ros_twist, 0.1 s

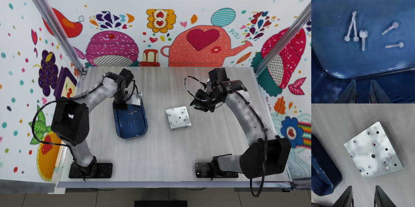R 273 -189 176, 17 43 -89, -33 -82 -46, 24. L 305 161 83, -2 0 -100, -100 -5 2, 16. Camera -90 0 901, 46 -1 -89, 0 -100 1

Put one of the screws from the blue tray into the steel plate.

right_twist: {linear: {x: 0.000, y: 0.000, z: 0.000}, angular: {x: 0.00, y: 0.00, z: 0.00}}
right_gripper: {position: 0.022}
left_twist: {linear: {x: 0.000, y: 0.000, z: 0.000}, angular: {x: 0.01, y: 0.04, z: 0.05}}
left_gripper: {position: 0.017}
